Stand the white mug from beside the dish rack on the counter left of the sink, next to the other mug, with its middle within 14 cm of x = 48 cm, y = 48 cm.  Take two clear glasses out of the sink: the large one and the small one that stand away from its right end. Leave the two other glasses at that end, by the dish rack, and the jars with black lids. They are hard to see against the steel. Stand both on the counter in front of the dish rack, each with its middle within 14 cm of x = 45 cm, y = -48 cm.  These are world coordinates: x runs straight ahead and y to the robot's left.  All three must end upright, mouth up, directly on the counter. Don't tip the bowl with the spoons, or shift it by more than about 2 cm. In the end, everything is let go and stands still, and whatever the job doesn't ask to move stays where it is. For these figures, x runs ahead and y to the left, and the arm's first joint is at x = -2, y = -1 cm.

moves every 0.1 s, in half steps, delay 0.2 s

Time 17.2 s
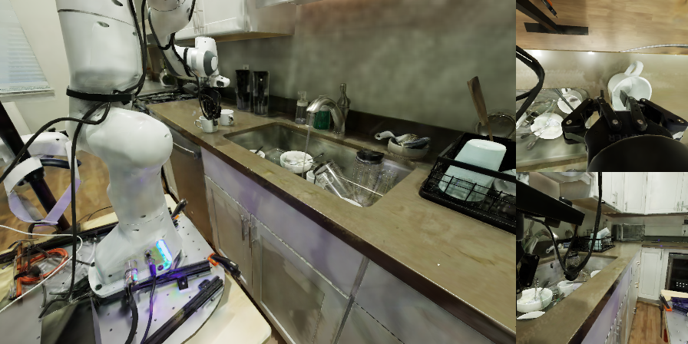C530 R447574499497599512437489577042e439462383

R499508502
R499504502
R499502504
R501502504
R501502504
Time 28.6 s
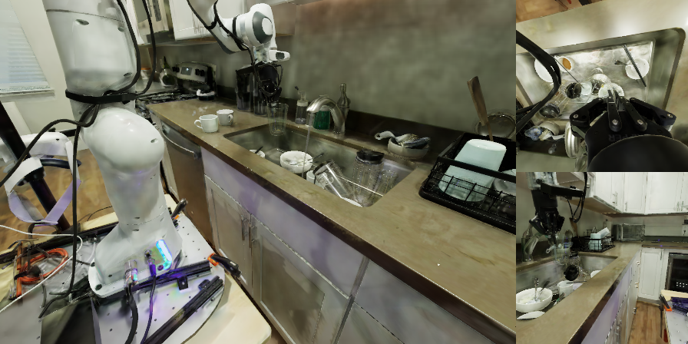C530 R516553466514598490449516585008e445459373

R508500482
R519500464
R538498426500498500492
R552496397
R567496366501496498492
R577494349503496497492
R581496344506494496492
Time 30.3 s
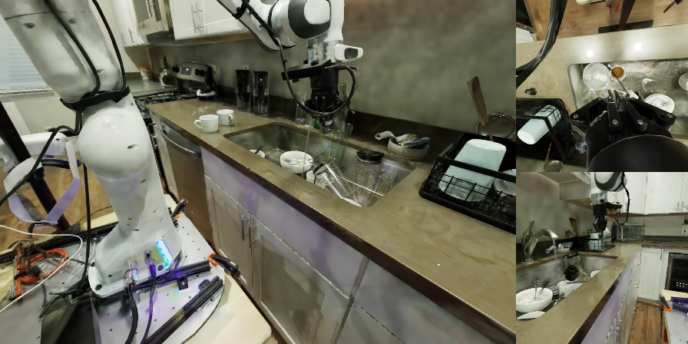C530 R553551390512599489444516581008e438455352

R599496352502494494492
R607496353502494494492
R616498353500494494492
R621500351500494494492
R624502348498494495492
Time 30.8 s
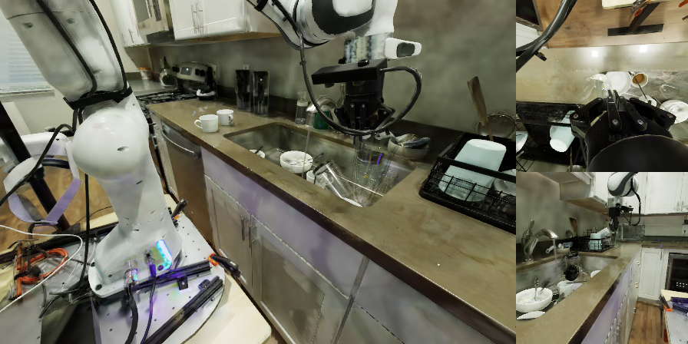C530 R566550356513599491441514580008e443456349

R624506352498496495492
R623508356496496494492
R607526384495496496492
R594544410495496496492
R576564446493496496492
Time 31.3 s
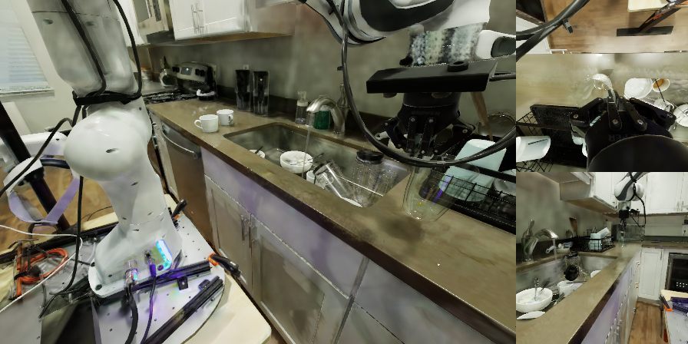C530 R580551329513599493440513579008e455459350

R561574470494498494492
R549564485494498494492
R539550490496500494492
R533534490496500494492
R529524491496500492492
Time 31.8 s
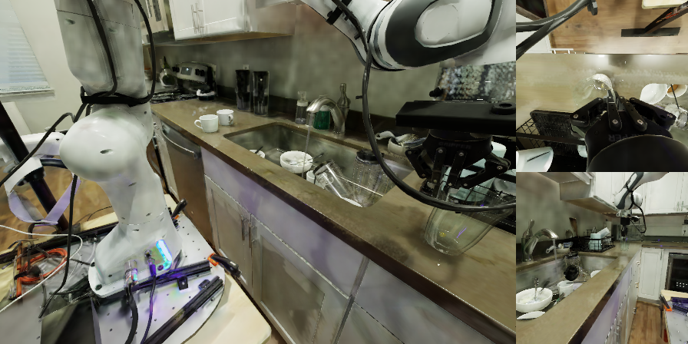C530 R585562325512599493439513578008e463462350

R529514491496500492492
R526508492496500492492
R519508494496500492534
R514508496496500492534
R512508496496500492533
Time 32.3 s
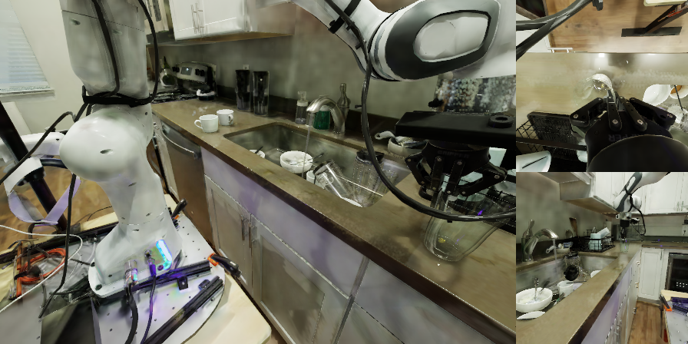C530 R586564325512599492439514578013e465463351

R510510497498500495524
R510510497498500495515
R510508497498500495506
R510508497
R510508497
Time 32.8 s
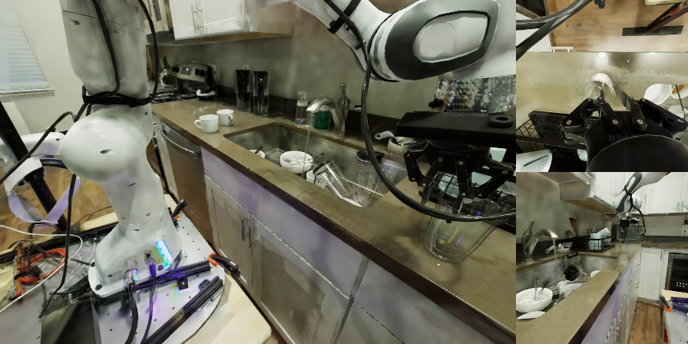C530 R586564325513599492439514578042e465463351

R510508497
R510508497
R507510498
R505508498
R503506499
R503504499
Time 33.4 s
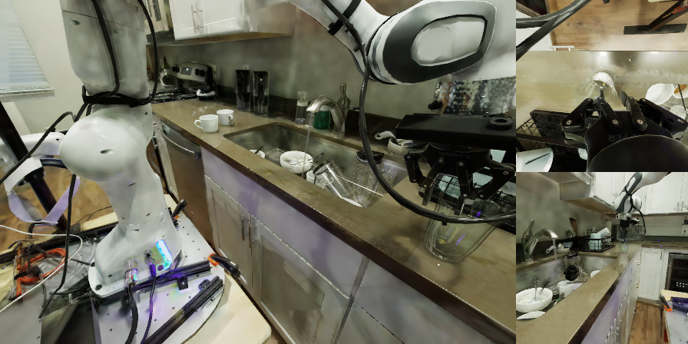C530 R587565324515599492439516578042e465463351

hold
hold
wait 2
R499482502
R497462503
R486420510
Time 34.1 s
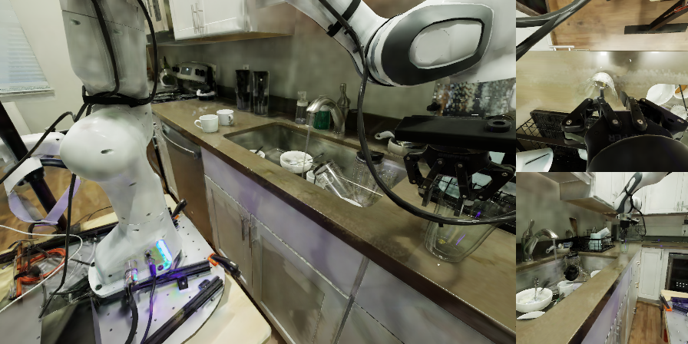C530 R587565325515598492439516578042e463462351

R476384515
R443384550502500507500
R412398584503502510500
R388438616506504515500
R372472634507504515500
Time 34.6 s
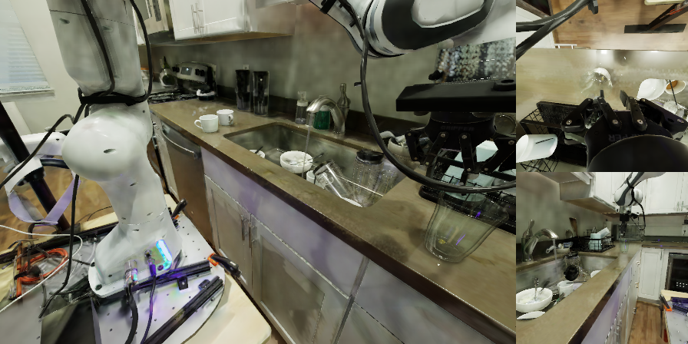C530 R583550330516598493438515577042e456459350

R369500643507504515500
R372514645507504515500
R384524647506504515500
R396532649506504515500
R417542651506504515500
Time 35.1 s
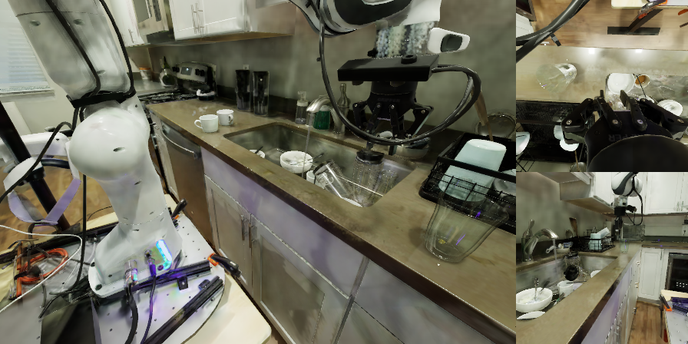C530 R562550362508600501436505577042e443456349

R432552654507506515500
R449560656509506516500
R465566657510506514500
R477572659509506511500
R485578662509506511500
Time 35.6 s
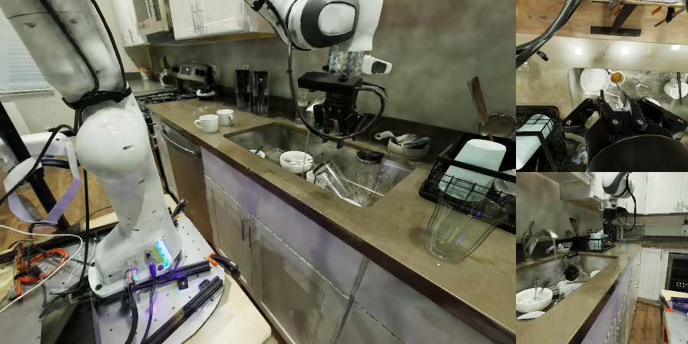C530 R550560392499600507435494576042e442456353

R485584662508506513500
R487586661508506513500
R491598651506506513500
R491610645505506510500
R489630625502506507500
